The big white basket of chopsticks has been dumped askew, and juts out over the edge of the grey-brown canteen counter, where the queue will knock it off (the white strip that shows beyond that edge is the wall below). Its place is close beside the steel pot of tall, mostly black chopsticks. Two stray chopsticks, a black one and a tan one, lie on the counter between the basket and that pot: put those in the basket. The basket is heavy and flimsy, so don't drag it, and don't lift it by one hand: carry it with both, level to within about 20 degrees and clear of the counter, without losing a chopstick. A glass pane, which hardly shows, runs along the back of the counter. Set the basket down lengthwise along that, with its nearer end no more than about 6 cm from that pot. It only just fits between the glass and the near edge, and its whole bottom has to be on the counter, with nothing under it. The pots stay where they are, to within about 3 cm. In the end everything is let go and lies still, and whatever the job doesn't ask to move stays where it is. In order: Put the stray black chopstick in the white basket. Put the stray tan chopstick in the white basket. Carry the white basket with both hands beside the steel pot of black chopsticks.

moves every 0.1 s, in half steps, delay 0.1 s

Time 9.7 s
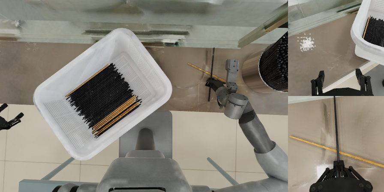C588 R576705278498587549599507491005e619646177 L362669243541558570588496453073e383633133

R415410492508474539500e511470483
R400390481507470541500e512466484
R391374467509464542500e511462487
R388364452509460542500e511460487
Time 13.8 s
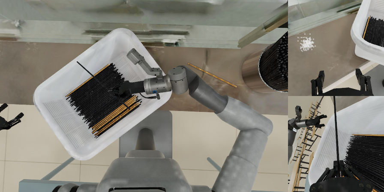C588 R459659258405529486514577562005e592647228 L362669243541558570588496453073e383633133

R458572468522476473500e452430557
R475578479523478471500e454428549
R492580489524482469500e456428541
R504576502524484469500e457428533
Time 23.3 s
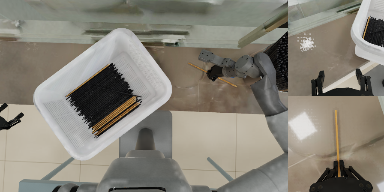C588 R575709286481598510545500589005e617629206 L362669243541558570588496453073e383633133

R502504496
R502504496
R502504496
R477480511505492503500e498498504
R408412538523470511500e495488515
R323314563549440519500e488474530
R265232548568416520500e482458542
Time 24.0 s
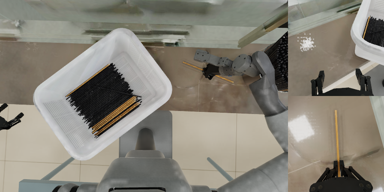C588 R562698289474595516531493595005e616627208 L362669243541558570588496453073e383633133

R350318521547446509500e486470529
R350306478553440506500e484462528
R311254422574412498500e480446532
R363316434556436498500e483458525
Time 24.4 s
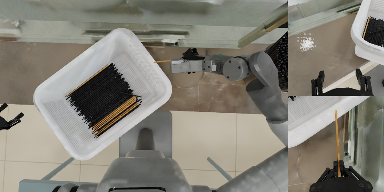C588 R525655289454582533484456588005e613620214 L362669243541558570588496453073e383633133

R395354409553444492500e485456517
R388352368566430483500e481446517
R398364357569430482500e479444516
R449426408544460488500e488464506
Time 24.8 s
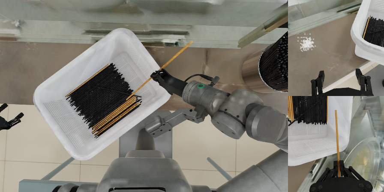C588 R500624266442571539445430545005e609611219 L362669243541558570588496453073e383633133

R482468464521486494500e495484502
R497488492507498499500
R500492500
R500494500
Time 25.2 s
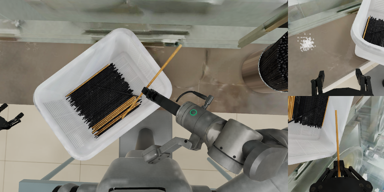C588 R496618258440568542438427529005e607607220 L362669243541558570588496453073e383633133

R500494500
R500494500
R500494500
R500496500
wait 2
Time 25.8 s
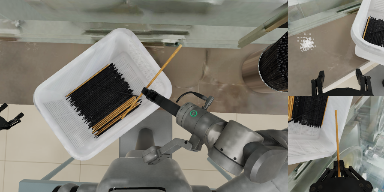C588 R496618258440568542438427529005e607607221 L362669243541558570588496453073e383633133

hold
R490508502497498501500e495502506
R462534506487498505500e482504523
R426574506470498508500e460508545
R400614505456500508500e441514562
R389652504454504504500e424520570
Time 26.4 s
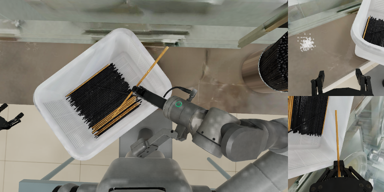C588 R485627260436569533442428538005e602608226 L362669243541558570588496453073e383633133

R391686496454508498500e410528572
R403710484459512489500e401534567
R424720474467514482500e396538558
R448710466476512477500e400538545
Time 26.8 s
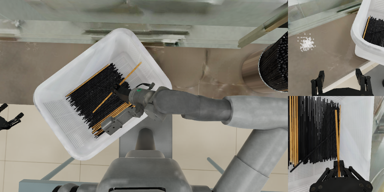C588 R464663259439577517445443561005e584613239 L362669243541558570588496453073e383633133

R473686465485510477500e414536531
R488644470494508481500e432528520
R497590479497504488500e459518511
R501538489496500494500e482508505
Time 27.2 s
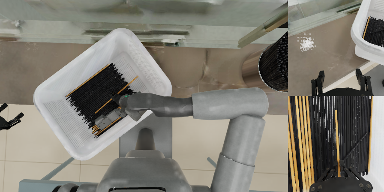C588 R458696254451586514443456569005e569619246 L362669243541558570588496453073e383633133

R501510498
R499504497
R500502496
R500502496
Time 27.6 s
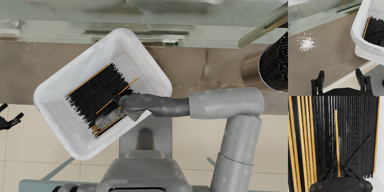C588 R458698254452587514443457570005e567620246 L362669243541558570588496453073e383633133

R499502497
hold
R501494498500500500536
R501486498500500500536
R500486500502500501525
R500492504502500501507
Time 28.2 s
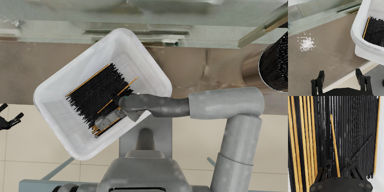C588 R458697253452587513442458570036e567619246 L362669243541558570588496453073e383633133

R501496503
R500498504
R500498504
R500498504
R500498504
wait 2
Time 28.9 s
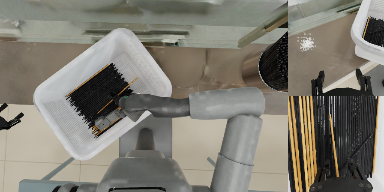C588 R458697253452587513442457570040e567619246 L362669243541558570588496453073e383633133

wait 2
R499498502e500498500
R496492503498506504500e503500499
R492486507497510507500e507500499
R490480511493514510500e510500498
R489472514491518514500e515500496
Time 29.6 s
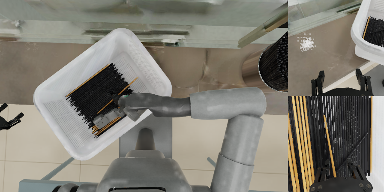C588 R457695254449585514448456573040e568619246 L362669243541558570588496453073e383633133

R488466525491522518500e518502495
R490460531490526520500e521502494
R492458534488528521500e521502493
R496454540488532521500e523502493
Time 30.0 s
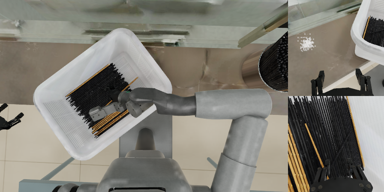C588 R454687260441579518467456584040e572619245 L362669243541558570588496453073e383633133

R503452548488536521500e524502492
R511450554488538521500e527502491
R519452556489540519500e528504489
R528456556487542518500e528504489
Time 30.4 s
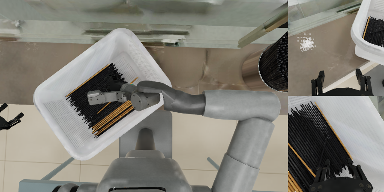C588 R455676271436571528498462592040e577619243 L362669243541558570588496453073e383633133

R537460556485542517500e530502488
R546464556485542513500e528502487
R554468553484540510500e528502487
R560472547484538510500e529502485
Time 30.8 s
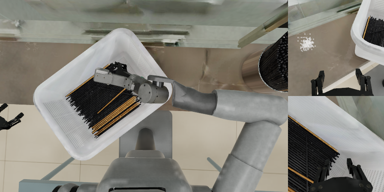C588 R463668283439568541531473591040e583619241 L362669243541558570588496453073e383633133

R565476545485540508500e530502484
R567482535484538506500e528502484
R566486525483532503500e525502485
R566490519484530501500e525502485
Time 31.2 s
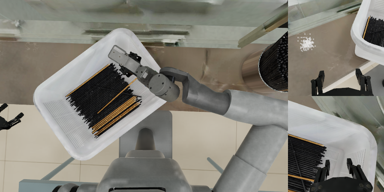C588 R477663292448570549557486581040e589619238 L362669243541558570588496453073e383633133

R565492514484528501500e523502485
R561496507485524499500e522502486
R556496503486520497500e520502487
R550498498487518498500e517502488
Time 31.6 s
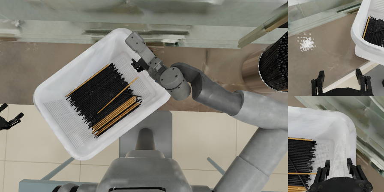C588 R490661295458576550572495569040e593619235 L362669243541558570588496453073e383633133

R544498497489516499500e517502488
R537500493490512497500e513502491
R528500493492508498500e511500492
R519500494494504499500e508502493
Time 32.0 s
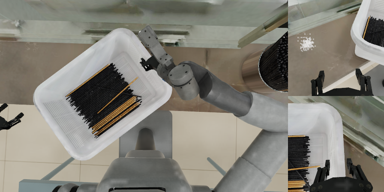C588 R499660294464580548579499561040e596619233 L362669243541558570588496453073e383633133

R512500494e504502495
R504502497e501502498
R502504496
R499504497
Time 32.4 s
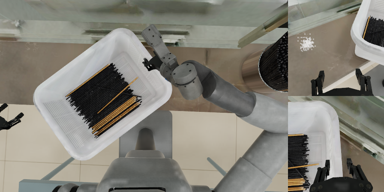C588 R501660294465581548580500559040e597619232 L362669243541558570588496453073e383633132

R499504497
R497504496
R497504496
R497502496
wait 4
L503500499499498497500e501500498
L509502495501494489500e506502492
L516506490499488479500e514502485
L522512482497482470500e520502477
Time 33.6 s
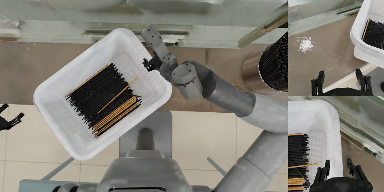C588 R501660294465581547580500560040e597620232 L363669243542556572589491455073e384633131

L531512477497478461500e527502471
L534514472494476453500e534504466
L537516469493474446500e537504465
L541516466493470441500e543502461
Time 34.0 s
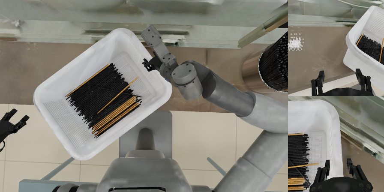C588 R501660294465581547580500560040e597620232 L370670238545543578588462471073e390634125

L545514462490470437500e549502459
L548512461489474435500e552500461
L548508461489476435500e552500465
L549502464491478436500e554498466
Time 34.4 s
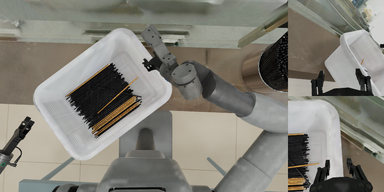C588 R501660294465581547580500560040e597620232 L379671231544527586564424490073e400634117

L550496466493480437500e555498469
L547492467495484442500e551498473
L543488470497488447500e546496478
L536486475499492453500e540496482
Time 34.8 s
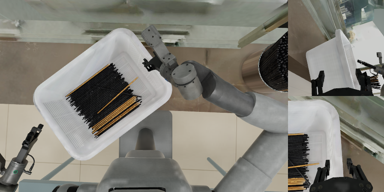C588 R501660294465581547580500560040e597620232 L388669225541511591526403500073e410634112

L529486481500494462500e533498487
L522488486501496474500e527498491
L515492492501498485500e516498494
L506498496499498493500e508498497
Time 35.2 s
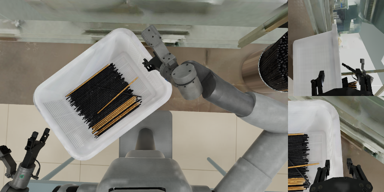C588 R501660294465581547580500560040e597620232 L393666221538501592502400500073e416634109

hold
hold
hold
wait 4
R500510500500500500510 L508500506500500500463
